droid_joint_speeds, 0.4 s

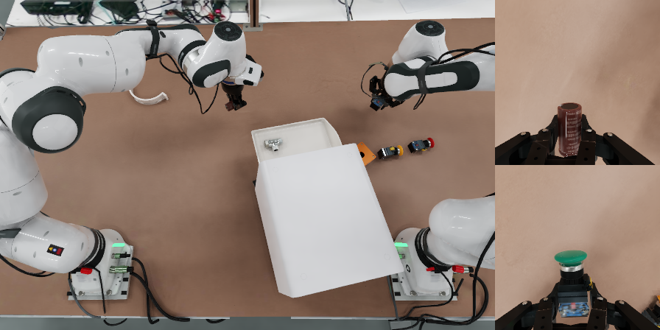R joints -25 15 32 -132 -14 144 65, 518 -459 84, 0 -2 -100, -73 -68 2, 42. L joints -19 34 -29 -98 23 127 2, 499 76 123, 3 2 -100, -85 -52 -3, 31. Camera -78 8 1035, 35 2 -94, 0 -100 -2

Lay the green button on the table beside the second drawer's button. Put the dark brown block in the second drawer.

[-0.17, -0.17, -0.03, -0.21, 0.14, 0.08, -0.09, 0.98, -0.11, -0.03, -0.07, 0.12, -0.01, -0.15, 0.00, 1.00]
